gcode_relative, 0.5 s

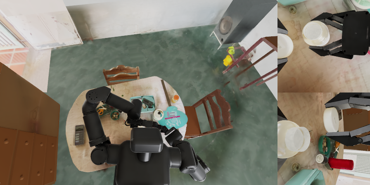R 234 9 41, 19 92 -34, 98 -20 0, 55. L 212 62 126, 2 0 -100, -99 15 -2, 41. Camera 17 40 1204, 41 1 -91, 5 -100 2

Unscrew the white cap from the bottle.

T1 G91 G1 X0.0 Y0.0 Z0.0 A0.0 B0.0 C0.0 S14.5
T2 G91 G1 X-21.5 Y14.2 Z-92.7 A-0.2 B0.3 C-2.8 S0.0
